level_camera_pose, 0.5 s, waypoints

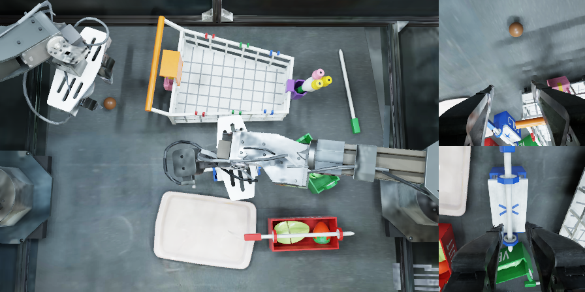R 43 749 70, 0 100 0, -13 0 99, 23. L -221 693 198, 2 100 -8, 35 7 93, 44. Camera 862, 1 99 14, 100 -1 0
R511687267500600500487500599023 L445673300502600492535507593044

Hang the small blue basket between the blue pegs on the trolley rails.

R511689267500600501486499599022 L437696304499600500550501587045
